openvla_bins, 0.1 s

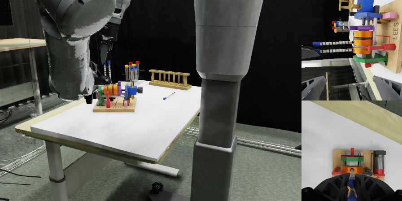R -190 -165 1049, -25 92 31, 1 -32 95, 10. L -205 -70 932, 3 -7 100, 1 100 7, 59. Camera 389, 0 -95 -32

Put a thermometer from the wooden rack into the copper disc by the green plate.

128 129 128 128 128 128 16 128 128 128 128 128 128 195
